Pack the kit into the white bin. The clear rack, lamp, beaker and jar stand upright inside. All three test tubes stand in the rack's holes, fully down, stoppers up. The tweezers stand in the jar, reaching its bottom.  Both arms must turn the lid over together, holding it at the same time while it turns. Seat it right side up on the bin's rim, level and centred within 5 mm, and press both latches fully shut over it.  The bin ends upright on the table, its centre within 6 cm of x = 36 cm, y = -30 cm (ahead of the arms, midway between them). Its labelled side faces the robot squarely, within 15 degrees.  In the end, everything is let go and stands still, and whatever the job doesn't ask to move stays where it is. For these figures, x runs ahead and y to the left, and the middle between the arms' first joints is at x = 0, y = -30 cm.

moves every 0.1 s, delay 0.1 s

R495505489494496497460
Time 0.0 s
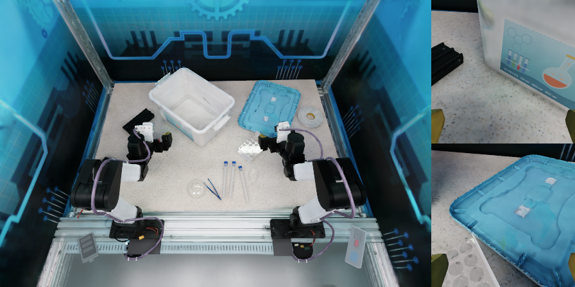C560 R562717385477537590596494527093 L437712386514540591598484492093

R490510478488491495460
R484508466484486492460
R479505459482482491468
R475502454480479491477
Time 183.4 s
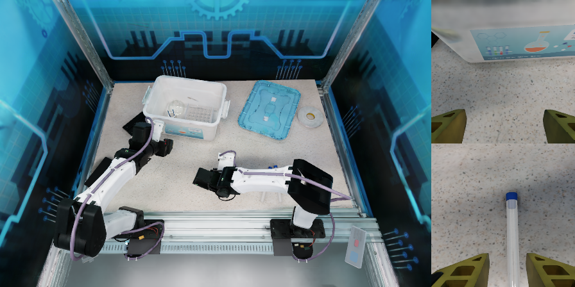C560 R507721340504578563600500494026 L446703372513572569598500482058

R506502503505501494500
R507502504505501495500
R507500504505501495500
R506499504505500495500
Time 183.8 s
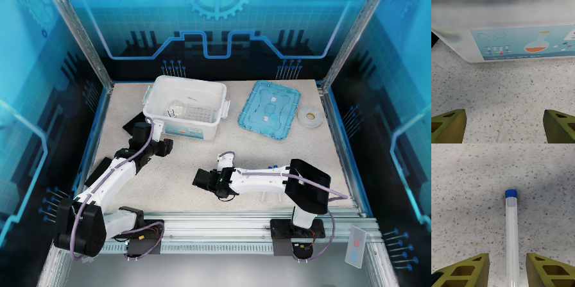C560 R508723340505578563600499494026 L446703372513572569598500482058

R505498504506500496500
R506498504506501496500
R506498504505501496500
R505496504505501496500
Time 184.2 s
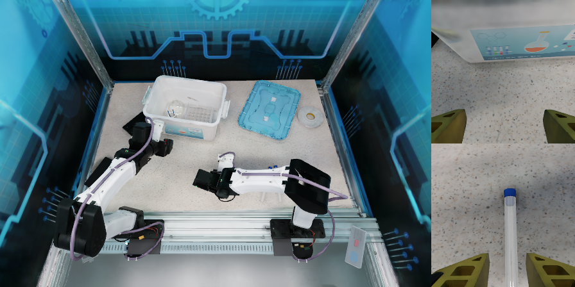C560 R508723340505578563600499494026 L446703372513572569598500482058

R504497504505500496500
R503497503504500497500
R502498502502500498500
R502499501
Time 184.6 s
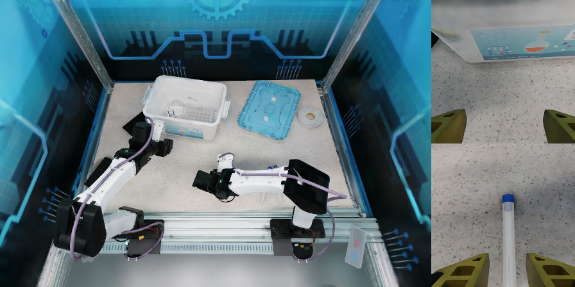C560 R508722341507575566600497493026 L446703372513572569598500482058

hold
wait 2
R494510497494498502500
R487520495488496505500
R488528495485496506500
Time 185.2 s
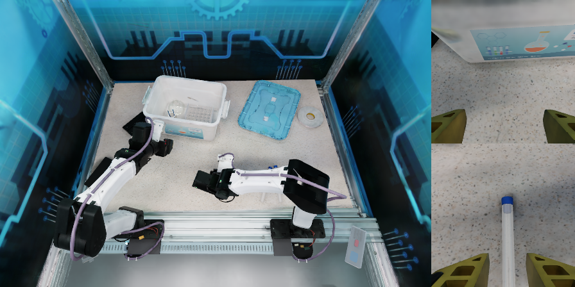C560 R508723341507575566600496494026 L446703372513572569598500482058

R489532495484496506500
R495530498486498505500
R498528499487499503500
R499521499490499502500
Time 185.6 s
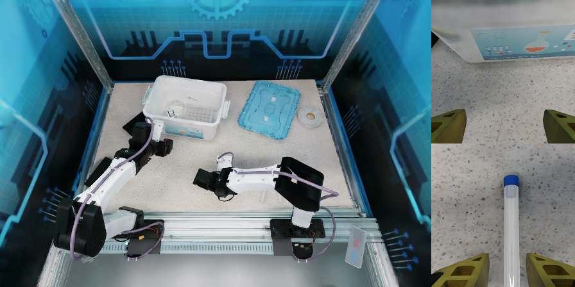C560 R508731340506582557600496495026 L446703372513572569598500482058

R500516500492500502500
R500510499495500502500
R500508500496500502500
R500506499496499502500
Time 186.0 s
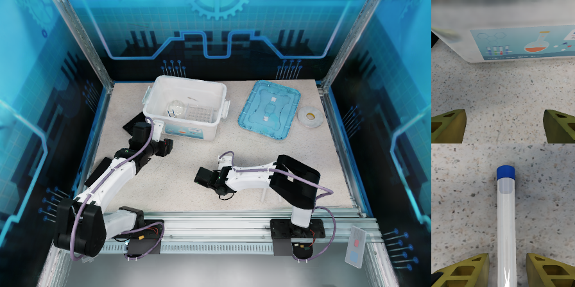C560 R509734341507584554600495494026 L446703372513572569598500482058

R499505500496499502500
R499505500497499502500
R498504499497499502500
R498504499497500502495
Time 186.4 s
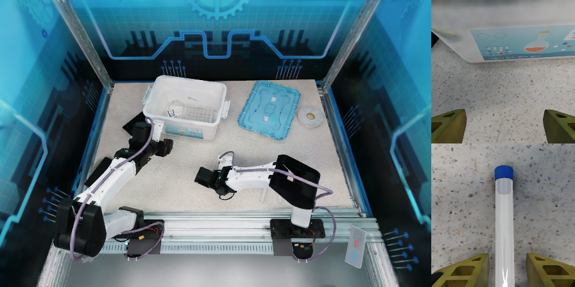C560 R509735341508584554600495494026 L446703372513572569598500482058

R497504499497500502495
R498504499497500502490
R498503499497499502490
R498502499498499501491
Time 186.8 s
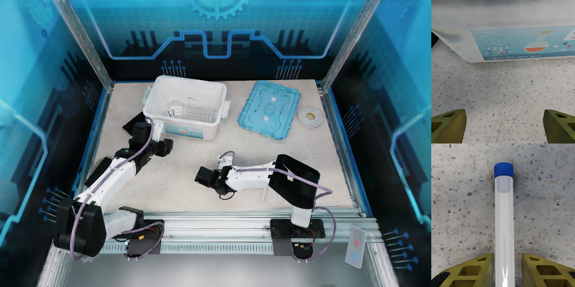C560 R509735341507585552600495494017 L446703372513572569598500482058

R499501499499500501493
R499501498499500501495
R500501498499500501495
R503497497498500499505
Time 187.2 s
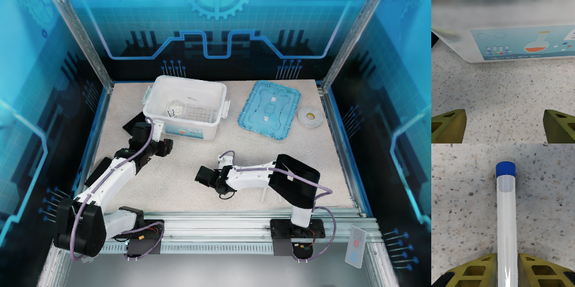C560 R509736341506585552600496495014 L446703372513572569598500482058

R507494495497500497500
R507485495498500497500
R507477495498500497500
R505470496498500498500
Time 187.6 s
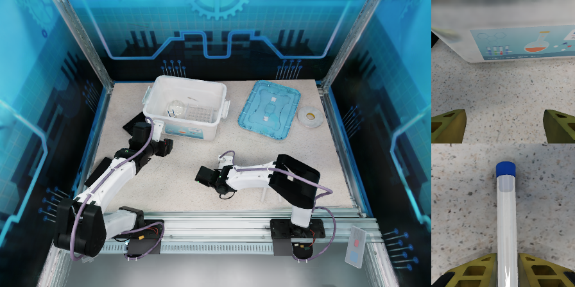C560 R510735341507585551600495495014 L446703372513572569598500482058

R500464499
R493463504502500503500
R491464507504500505500
R494472506504501504500
